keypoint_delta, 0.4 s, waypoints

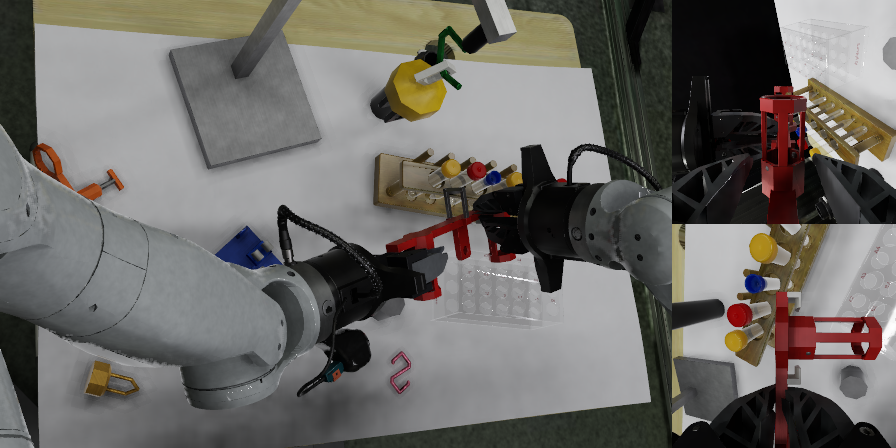R 462 749 241, -19 94 28, 31 32 -90, 8. L 375 726 187, 86 32 40, -42 89 18, 45. Camera 924, 35 90 26, 93 -37 0

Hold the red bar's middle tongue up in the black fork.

R500500500503502493498497507 L501501500517461491481539507
